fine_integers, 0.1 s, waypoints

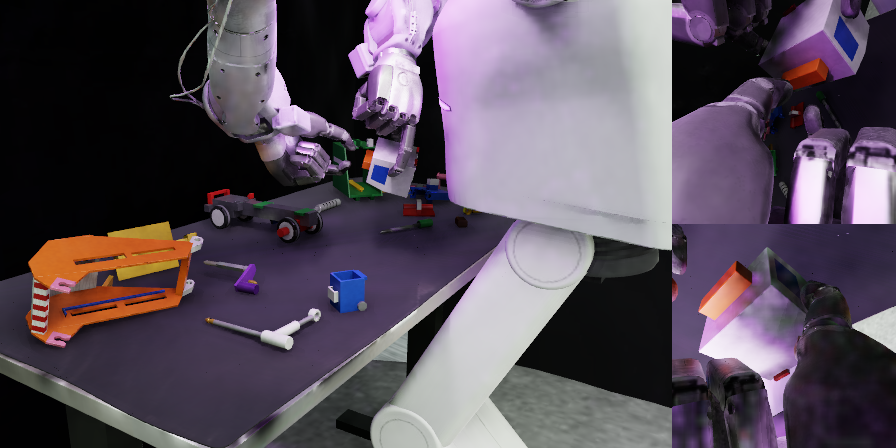R 278 19 178, 35 -17 -92, 39 -87 30, 74, tips -49 -53 203, -48 -140 201, -18 -75 99, 1 -78 91, 19 -87 80. L 331 56 177, -68 -71 -16, 34 -12 -93, 20, tips -42 81 195, -40 108 195, -17 75 101, 3 76 93, 21 82 84. Camera -227 922 338, 54 -80 -26, -83 -56 0
27754,1918,17814,27869,6489,4460,7441,-4875,-5254,20287,-4836,-14030,20135,-1754,-7482,9922,108,-7845,9065,1927,-8684,8005,33091,5563,17723,-11513,-18742,18359,1977,-4160,8121,19512,-3985,10793,19481,-1656,7471,10072,283,7555,9267,2061,8250,8415

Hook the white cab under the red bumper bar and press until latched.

27680,1962,17841,27880,6501,4487,3194,-4875,-5252,20287,-4835,-14028,20135,-1754,-7481,9921,110,-7842,9067,1927,-8684,8005,33439,5835,17710,-11535,-18843,18335,2276,-4138,8164,19492,-3976,10767,19469,-1656,7471,10072,283,7555,9267,2061,8250,8415
